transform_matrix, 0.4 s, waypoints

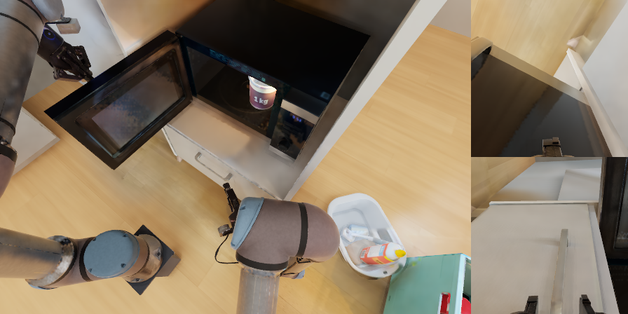R 377 208 267, 53 84 -14, 7 12 99, 39. L 313 654 617, 19 -38 -91, 90 45 0, 1. Camera 152 7 1094, 38 28 -88, 59 -81 0
right matrix: -0.847 0.075 0.525 0.377 0.531 0.122 0.839 0.208 -0.001 0.990 -0.143 0.267; gripper: 0.039
left matrix: -0.403 0.895 0.192 0.313 0.812 0.446 -0.376 0.654 -0.422 0.004 -0.906 0.617; gripper: 0.001

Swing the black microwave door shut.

right matrix: -0.820 -0.006 0.573 0.376 0.560 0.201 0.804 0.199 -0.120 0.980 -0.162 0.280; gripper: 0.040
left matrix: -0.410 0.891 0.194 0.312 0.809 0.453 -0.374 0.638 -0.421 0.004 -0.907 0.618
